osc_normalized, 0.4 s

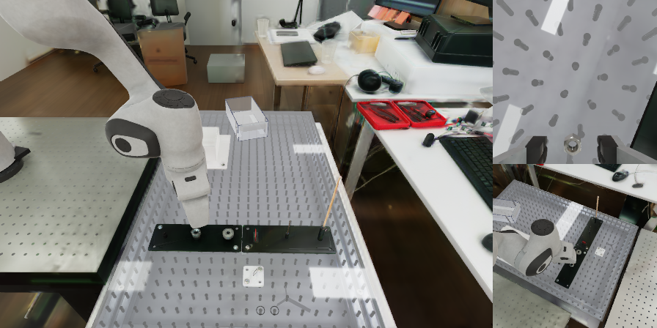R 594 21 10, 0 0 -100, 58 -81 0, 39. Camera 829 -373 504, -19 75 -63, 97 25 0

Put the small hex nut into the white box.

[0.002, -0.002, -0.002, 0.001, -0.001, 0.010, 0.14]
